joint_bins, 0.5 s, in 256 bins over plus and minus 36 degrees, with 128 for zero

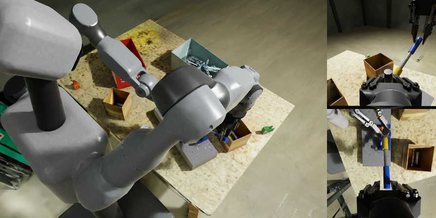R joints 91 69 -147 96 78 -20 -57, 459 -299 237, -1 -2 -100, 97 -25 0, 31. L joints 137 67 -81 -105 -100 -5 -14, 502 -157 176, 44 -77 -47, -87 -49 0, 22. Camera -48 -480 1045, 43 44 -79, 71 -70 0

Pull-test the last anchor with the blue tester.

124 117 124 115 118 128 109 92 132 141 122 131 123 129 118 0
